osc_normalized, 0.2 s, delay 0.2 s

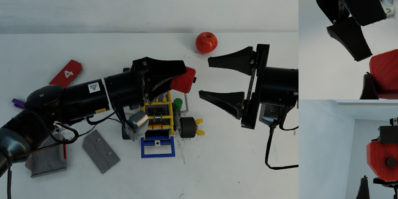R 346 -85 350, 37 89 -29, -93 34 -15, 60. L 370 -28 331, 32 -95 0, 18 7 -98, 45. Camera 97 23 684, 53 0 -85, -1 -100 0

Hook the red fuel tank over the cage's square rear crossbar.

[0.000, 0.000, 0.000, 0.000, 0.000, 0.000, -0.18, 0.000, 0.000, 0.000, 0.000, 0.000, 0.000, 1.00]
